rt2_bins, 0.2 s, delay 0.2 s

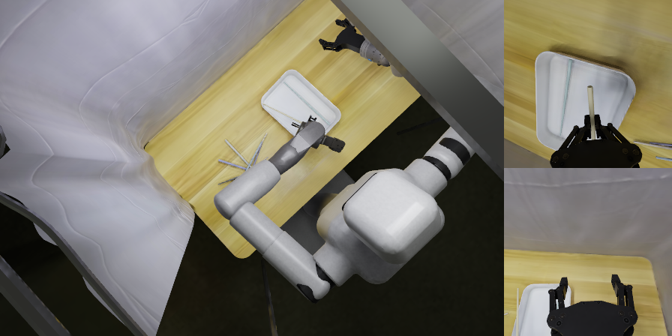R 471 -325 332, 81 8 -58, 12 -99 2, 72. L 306 -126 91, 9 -28 -96, -34 89 -29, 7. Camera 295 177 1457, 3 -3 -100, -68 -73 0

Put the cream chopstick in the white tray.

0 128 128 128 128 128 128 0 130 106 126 127 127 105 255
